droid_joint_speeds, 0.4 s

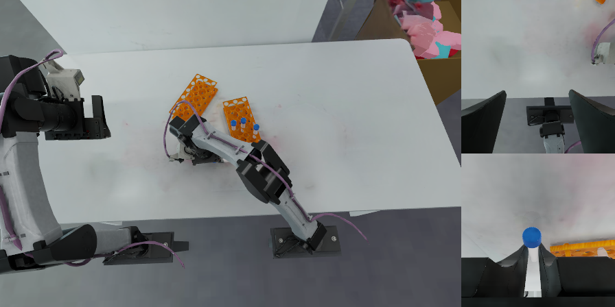R joints 49 135 112 -73 4 -40, 290 4 38, 0 -12 -99, 100 -1 0, 13. L joints 10 86 111 -87 4 11, 280 326 315, 48 1 -88, -2 -100 -2, 87. Camera -5 -40 852, 36 0 -93, -4 -100 -2

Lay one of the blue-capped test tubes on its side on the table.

[0.00, 0.02, 0.01, -0.02, 0.00, 0.01, 1.00, 0.00, 0.00, 0.00, 0.00, 0.00, 0.00, 0.00]
